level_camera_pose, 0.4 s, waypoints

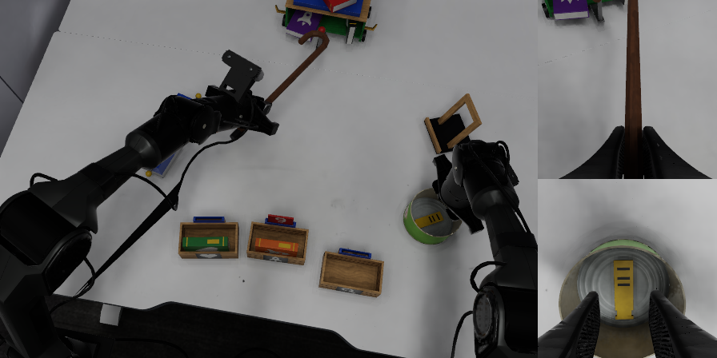R 338 851 303, 16 99 6, 33 1 -94, 30. L -12 770 467, 49 69 53, 79 -10 -60, 11. Camera 944, 0 92 38, 100 0 0
R585713326516599506533501406030 L497693367549569553579490440011

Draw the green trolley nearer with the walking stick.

R585713326517598506533500406030 L501698379545568557580497440000
